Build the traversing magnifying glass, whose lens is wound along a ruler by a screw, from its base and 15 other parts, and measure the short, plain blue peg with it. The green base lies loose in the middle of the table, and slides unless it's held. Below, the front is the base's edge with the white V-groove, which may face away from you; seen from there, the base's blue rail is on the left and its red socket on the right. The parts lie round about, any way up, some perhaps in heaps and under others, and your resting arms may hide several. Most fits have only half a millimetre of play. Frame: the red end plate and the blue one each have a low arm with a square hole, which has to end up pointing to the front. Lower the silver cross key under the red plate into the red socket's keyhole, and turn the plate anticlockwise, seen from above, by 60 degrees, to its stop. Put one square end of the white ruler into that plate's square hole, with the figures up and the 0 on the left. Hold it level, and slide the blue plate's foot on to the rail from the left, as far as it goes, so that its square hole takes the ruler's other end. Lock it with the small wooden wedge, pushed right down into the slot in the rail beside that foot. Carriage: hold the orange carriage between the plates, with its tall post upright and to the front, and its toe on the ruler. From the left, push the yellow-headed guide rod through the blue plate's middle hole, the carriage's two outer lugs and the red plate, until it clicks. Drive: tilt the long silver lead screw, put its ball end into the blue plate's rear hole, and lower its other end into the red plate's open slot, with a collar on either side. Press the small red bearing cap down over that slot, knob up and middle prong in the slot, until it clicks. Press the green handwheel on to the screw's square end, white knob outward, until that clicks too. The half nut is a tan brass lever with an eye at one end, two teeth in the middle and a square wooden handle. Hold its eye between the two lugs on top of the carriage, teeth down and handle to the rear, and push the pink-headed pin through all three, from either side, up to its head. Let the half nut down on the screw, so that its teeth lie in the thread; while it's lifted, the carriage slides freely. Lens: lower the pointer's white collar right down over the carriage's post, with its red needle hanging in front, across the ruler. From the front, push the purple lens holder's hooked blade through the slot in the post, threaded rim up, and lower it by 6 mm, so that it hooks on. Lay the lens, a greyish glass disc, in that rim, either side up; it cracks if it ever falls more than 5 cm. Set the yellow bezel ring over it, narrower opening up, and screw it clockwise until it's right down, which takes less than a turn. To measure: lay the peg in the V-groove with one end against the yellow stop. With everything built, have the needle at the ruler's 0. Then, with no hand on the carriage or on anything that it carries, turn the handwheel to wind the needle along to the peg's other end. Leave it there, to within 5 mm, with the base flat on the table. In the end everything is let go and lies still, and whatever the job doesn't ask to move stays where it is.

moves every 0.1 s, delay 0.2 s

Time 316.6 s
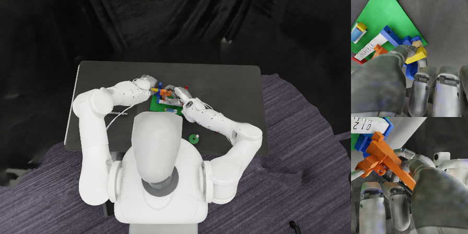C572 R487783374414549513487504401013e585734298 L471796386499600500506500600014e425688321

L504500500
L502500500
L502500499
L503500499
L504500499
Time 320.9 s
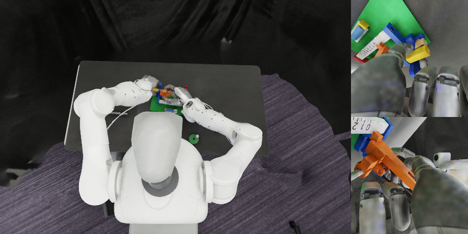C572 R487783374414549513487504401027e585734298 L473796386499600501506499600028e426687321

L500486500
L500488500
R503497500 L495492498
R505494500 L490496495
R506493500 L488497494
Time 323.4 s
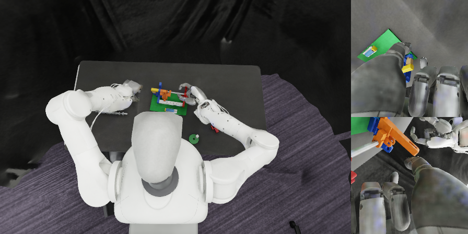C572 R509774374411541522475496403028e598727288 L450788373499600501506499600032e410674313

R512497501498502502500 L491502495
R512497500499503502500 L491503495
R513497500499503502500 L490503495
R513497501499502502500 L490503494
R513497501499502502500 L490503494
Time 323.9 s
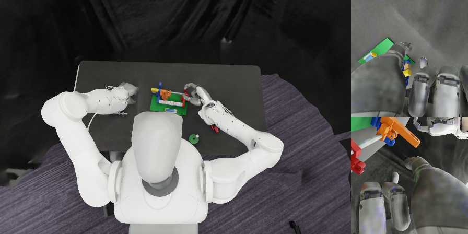C572 R516773374411538525470492405028e601725285 L444790371499600501506499600032e407674311

R514497501498503502500 L489503494
R514497500498503503500 L489503494501500499500
R514497500499503503500 L490503494
R511498500499502502500 L491503495
R511498501499502501500 L491502495
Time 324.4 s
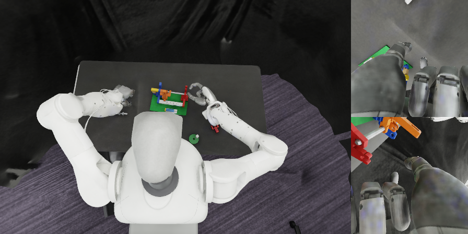C572 R523771374411535528466488407028e604723282 L438792368500600501506499600032e403674310

R513497501498503502500 L490503494
R514497500498503502500 L489503494
R514497500499503502500 L489503494
R514497501499503502500 L490503495
R514497501499503502500 L490503494
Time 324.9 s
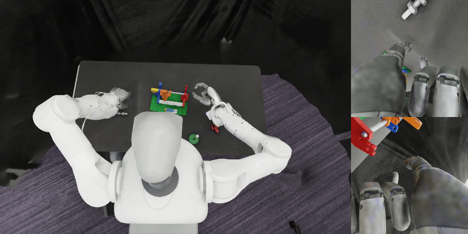C572 R530770374411532532462485409028e606720279 L433793365500600501506499600032e400674308

R513497500499502503500 L490503494
R511497500499502502500 L491502495
R512497501498503502500 L491502495
R513497501498503502500 L490503495
R513497500499502502500 L489503494
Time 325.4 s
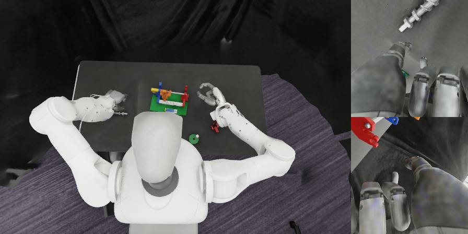C572 R537768374411529536458481411028e608718276 L427795362500600501506499600032e398675306

R513497500499502502500 L489503494
R514497501498503502500 L490503494
R514497501498503502500 L490503494
R513497500499503502500 L490503495
R511498500499502502500 L491503496
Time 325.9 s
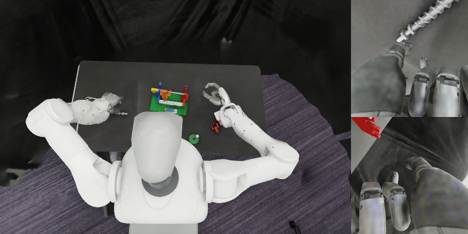C572 R544767374412527540454476414028e609715273 L421797359500600501506499600032e395675305

R511498500499502502500 L492502496
R510497501499502502500 L492502495
R509498501499502501500 L493502496
R508498500499502501500 L494502497
R508498500 L494502497
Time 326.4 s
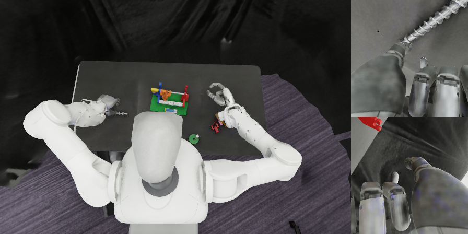C572 R550766375413525543451473417028e610713272 L416798356500600501506499600032e393676303

R507498500500501501500 L495502497
R506499500500502501500 L496501497
R505499500 L496501498
R505498501499501501500 L496501498
R505498501 L496501498
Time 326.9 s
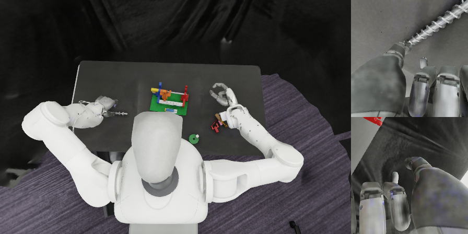C572 R554765374414524545449471419028e611712270 L413799355500600501506499600032e392676302

R504499500 L497501498
R503499500500501501500 L498500499
R503499500 L498500499
R504499500 L498501499
R504499500500501501500 L498501499
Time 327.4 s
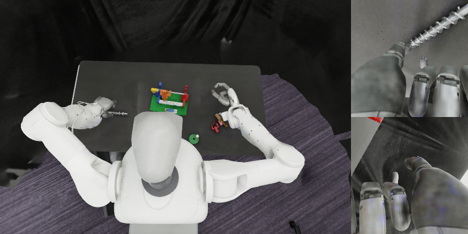C572 R556764375414523546449470420028e611711270 L412800354500600501506499600032e391677302

R503499500 L497501499
R503499500 L497500499
R503499500499500500500 L498500499
R503499501 L498500499
R503499501500501501500 L498501499
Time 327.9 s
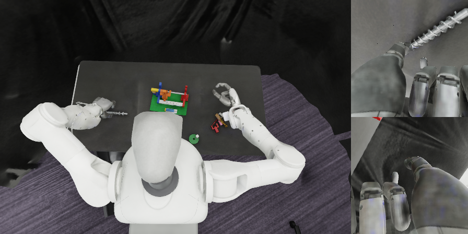C572 R558764375415522547448469420028e612710269 L410800353500600501506499600032e390677302

R503499500 L498501499
R503499500 L498501499
hold
hold
hold
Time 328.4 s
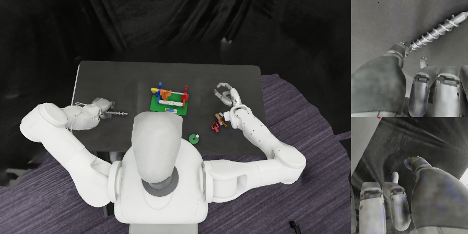C572 R559764375415522547448468421028e612710269 L409800353500600501506499600032e390677301

hold
L500503500
L500506500500500499500
L501507500
L501506500
L500505500
L500503500
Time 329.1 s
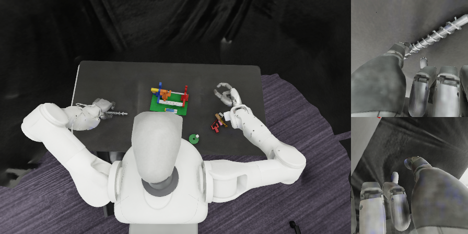C572 R559764375415522547448468421028e612710269 L409803353501600501506499600032e390679302

L500503500
L500504501
L500504500
L500503500
L500503501
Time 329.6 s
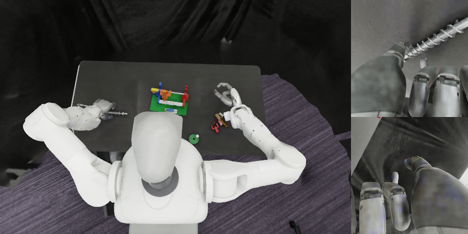C572 R559764375415522547448468421028e612710269 L409805353501600501506499600032e390681303

L500503501501500500500
L500503500
L500504500
L500503500
L500503500
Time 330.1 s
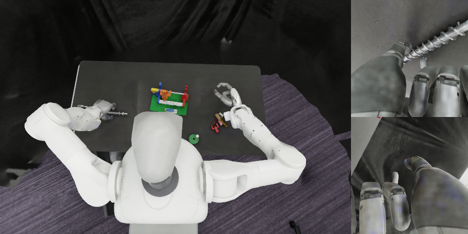C572 R559764375415522547448468421028e612710269 L409807353501600502507498600032e390683304

L500503501
L500502501
L500502500
L500503500
L500502501
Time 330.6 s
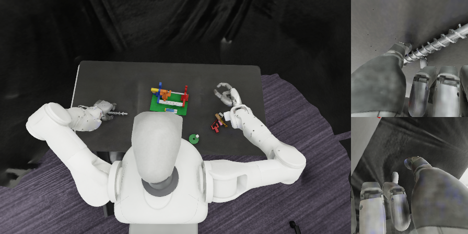C572 R559764375415522547448468421028e612710269 L409808353501600502506498600032e390684304

hold
hold
hold
hold
L500500500500500500466
L500500500500500500466
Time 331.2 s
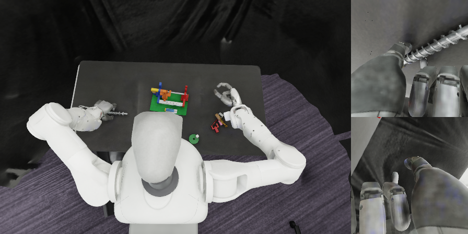C572 R559764375415522547448468421028e612710269 L409809353501600502507498600032e390685304

L500500500500500500488
L500500500500500500489
L500500500500500500489
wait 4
L500494500
L500488500
L500486500
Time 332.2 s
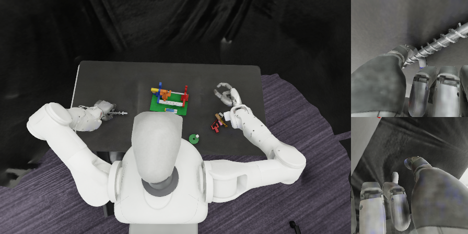C572 R559764375415522548448468421028e612710269 L409808353501600502507498600013e390684304

L500486500
L500491500
L503491501
L506489502
L507488503
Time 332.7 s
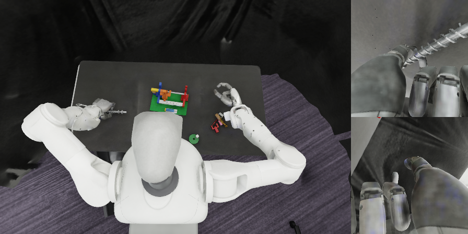C572 R559764375415522547448468421028e612710269 L410802353501600502506498600013e390679302

L507488503500500499490
L507488503
L508488503
L508488503
L507489503
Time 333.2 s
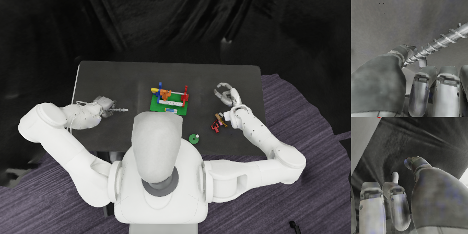C572 R559764375415522548448468421028e612710269 L413796354502600502506498600013e391674300

L506489503500501499490
L507488503
L508488503
L507488503
L507488503
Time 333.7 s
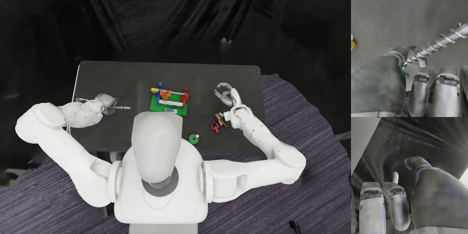C572 R559764375415522548448468421028e612710269 L417790355503600502507498600013e392670298

L507488503
L507488503
L507489503500500499490
L509491504
L511492504
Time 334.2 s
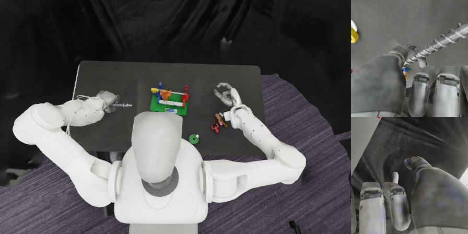C572 R559764375415522548448468421028e612710269 L421784357503600502507498600013e393666297

L511492505500501499490
L511492505
L511492504
L511493504
L511493505
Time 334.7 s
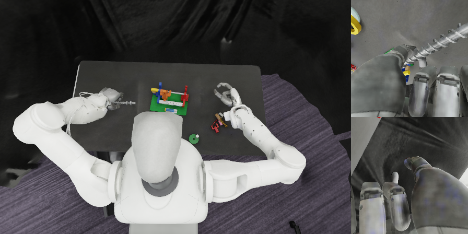C572 R559764375415522548448468421028e612710269 L427779359505600501508498600013e394664296

L510493504500500499490
L510495504
L512497504
L513498505500501499490
L513498505
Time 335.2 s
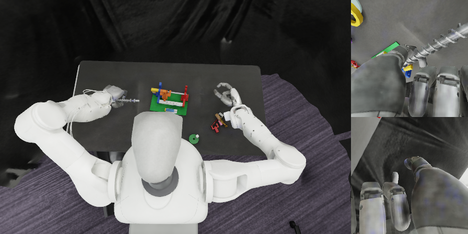C572 R559764375415522548448468421028e612710269 L433776361506600501508498600013e396662297

L513498505
L513498505500500499490
L512498505
L512498505
L512498505500500499490
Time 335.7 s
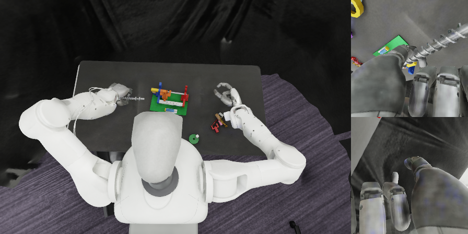C572 R559764375415522548448468421028e612710269 L440775363508600501509498600013e399663300

L512498505
L513498505
L513498505499501499490
L513498505
L513498504
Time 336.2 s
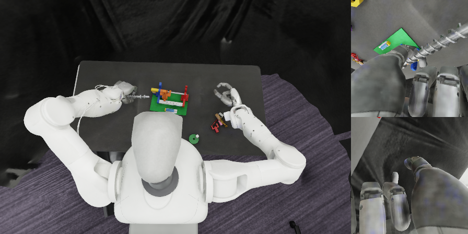C572 R559764375415522548448468421028e612710269 L447774366509600501509498600013e402663302

L513498504
L512499505
R497501503499499499500 L512499505500501499490
R493502507499498497500 L513498505
R492502508500497496500 L513498505
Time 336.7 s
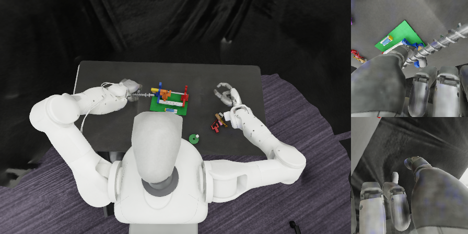C572 R559764375415522547448468421028e612710269 L453773368510600500509499600013e405664305

R492502508500497496500 L512498505500500499490
R492502509500497496500 L513498505
R492502509500497496500 L513498505
R492502508500497496500 L512498505500501499490
R492502507500498497500 L512498504
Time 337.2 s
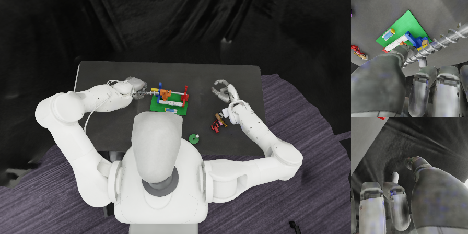C572 R555765379414529543450471418028e610713273 L461772371511599500510499600013e408665307

R492502508500498497500 L513498504
R492502508500497496500 L512498505
R492502508500497496500 L513498505500500499490
R492502508500497496500 L513498505
R492502508500497496500 L513498505
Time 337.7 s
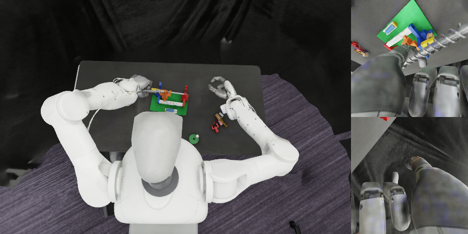C572 R552766384415535539452475416028e608715277 L467771373513599500511499599013e412666309

R492502508500497496500 L513498505499500499490
R492502509500497496500 L513498505
R492501508500497497500 L512498504500501499490
R492501508500497497500 L512498504
R492502508500497496500 L513498505
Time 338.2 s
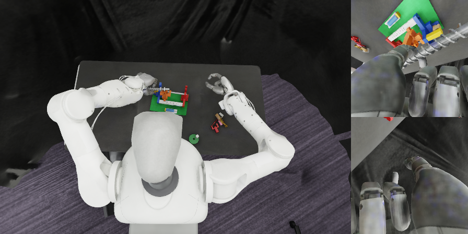C572 R548767388415541534455478414028e606717281 L474770375514599499511499599013e415667311

R492502508500498496500 L513498505
R492502508499498496500 L513498505500501499490
R492502508499497496500 L513498505
R492502508500497496500 L513498505
R491502508500497496500 L513498505500500499490
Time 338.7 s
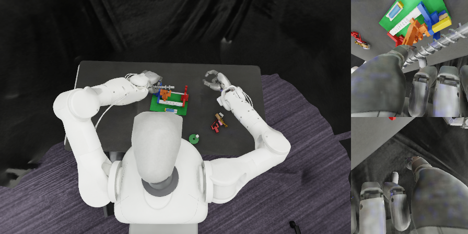C572 R544768393417548529457480412028e603719286 L481769378515599499512499599013e419668313

R492502508500497496500 L512499504
R492502508500497496500 L512500504
R492502508500497496500 L512501505499500499490
R491502509500497496500 L513501505
R491502509500497496500 L513501505500501499490
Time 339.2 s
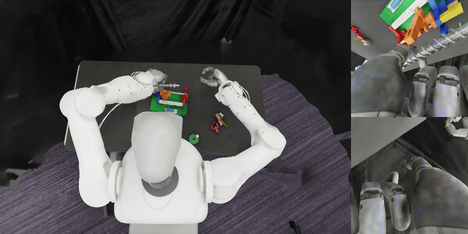C572 R540769397420554525461483410028e600720291 L488768380517599499512499599013e423670315

R491502508500497496500 L513501505
R492502508500497496500 L513501504
R492502508500497496500 L514501505500500499490
R493502507500498497500 L512501504e500510504
R493502508500498497500 L509505503e499513505
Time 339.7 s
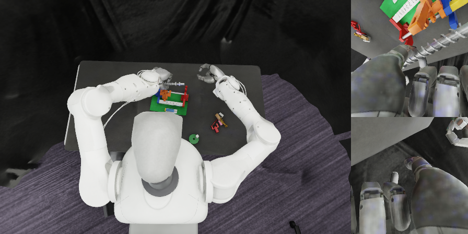C572 R536770402423560520465486407028e596720297 L495768383518598498512499599013e428673317

R492502508500497496500 L508509504
R491501508500497496500 L509510504500501499490
R491502508500497496500 L509510503
R491502508500497496500 L509510503
R491502508500497496500 L510510503
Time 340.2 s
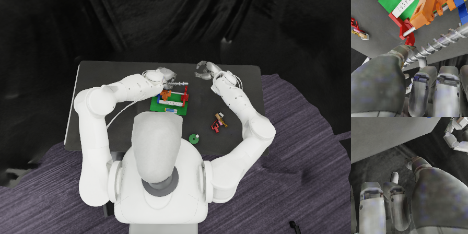C572 R533772406426565517468488406028e591721302 L500772385519598498513499599013e430679319

R492502508500497496500 L510509504e500517505
R492501508500497497500 L509509503500500499490e498518504
R493501507500497497500 L506509503
R493501506500498497500 L506508503
R493501506500498497500 L506507502
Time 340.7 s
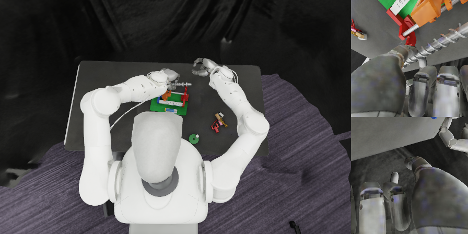C572 R529773411430570512472489404028e586720307 L505777386520598498513499599013e432686322

R494501505500498497500 L505507502
R495501504 L505506502500501499490e497514502
R496501504500499498500 L505505501e496514502
R496501504500498498500 L502505502
R496501504500498498500 L503504502
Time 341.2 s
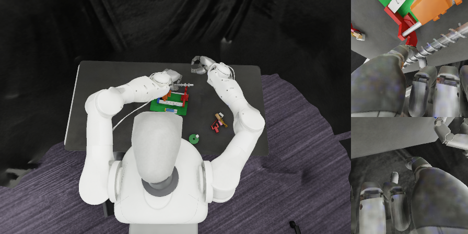C572 R526773413433574510475491404028e581720310 L508781387521598498514499599013e434691322

R496501503 L503504501
R496500502500499499500 L503504501
R497500502 L503503501e497510501
R498500502500499499500 L502503500e496510501
R498501502 L500503501
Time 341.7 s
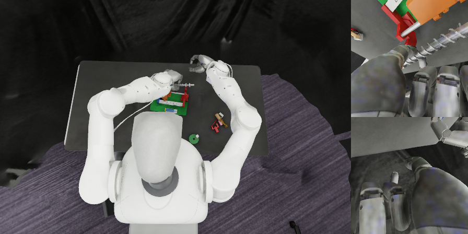C572 R525774415435575509477491403028e578719312 L510783388521598498514499599013e435694323

R497501502500499499500 L502502501
R497500502 L502502501
R498500502500499499500 L502503501
R498501501 L502503501e497509500
R497500501500499499500 L502502500e496509500
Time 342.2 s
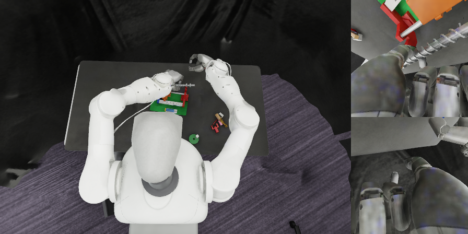C572 R524774416436576508478491403028e576719314 L511784388521598498513499599013e434697323

R498500502 L500502501
R498500502500499499500 L501502501
R497501502 L502503501
R497501502500499499500 L502503501
hold
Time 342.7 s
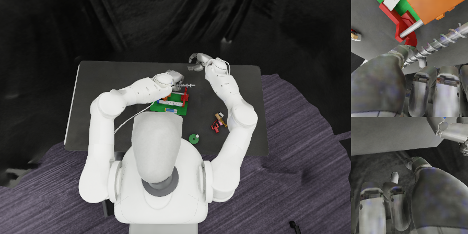C572 R523774417437577507479491403028e574719315 L512786388521598498513499599013e434700323

hold
hold
hold
L499500500500502500490
L498501500
L496501500500502500490
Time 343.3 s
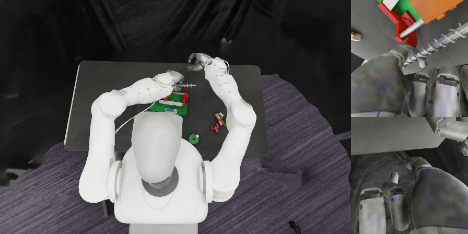C572 R523775418438578506479491403028e573719316 L512786388521598498514499599013e435700323

L496501500500503501490
L497501500
L499500500e495505500
Le496505500
hold
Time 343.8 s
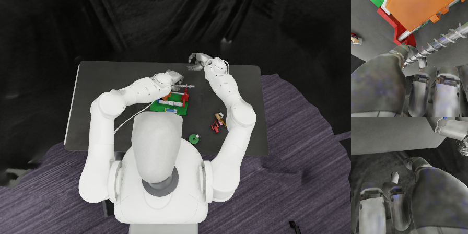C572 R523775418438578506480491402028e573719316 L511787388520598497517499598013e434700323

hold
hold
hold
hold
hold
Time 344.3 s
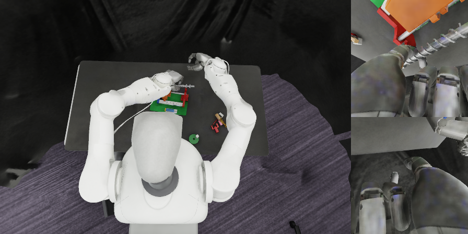C572 R523775418438578506480491402028e573719316 L511787388520598497517500598013e433701323

hold
L499500501
L497500501501501500490
L496501501
L496500501
L497500501
L497500501
L497501501e493506499
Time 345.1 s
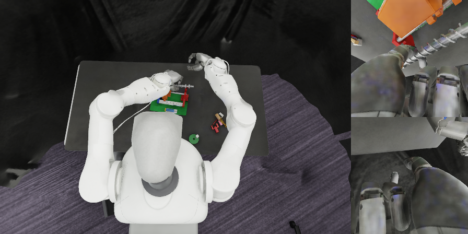C572 R523775418438578506480491402028e573719316 L509787389520598497518499598013e432702323

L496501501e493507499
L495501501
L496500501
L496501501
L497501501
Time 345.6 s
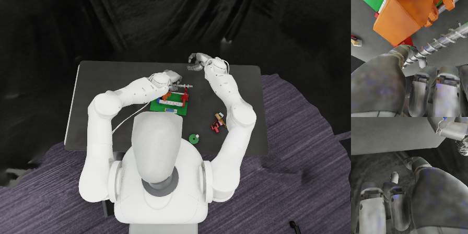C572 R523775418438578506480491402028e573719316 L508787389520598497519499598013e430703323

L498500501
hold
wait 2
L499501501501500501490
L499503501502499503490
L499504501501499504490
